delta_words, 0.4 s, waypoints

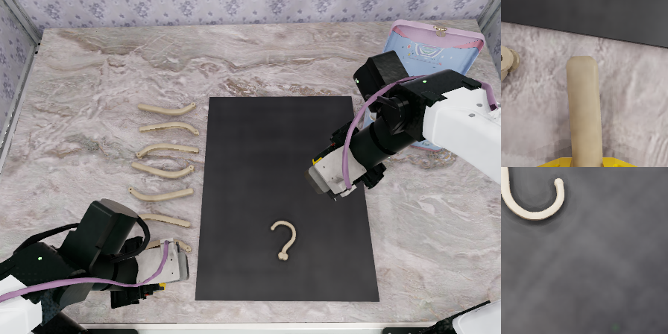R 117 587 271, -51 86 -6, -59 -30 75, 20. L -178 676 123, 40 91 13, 17 7 -98, 11. Camera 704, -2 90 44, 100 2 0

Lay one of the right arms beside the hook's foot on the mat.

R right 107 down 3 away 137 tipaway 5 cw 25 tipright 12 open 1 L right 112 up 40 away 8 tipnear 1 cw 12 tipleft 1 close 11
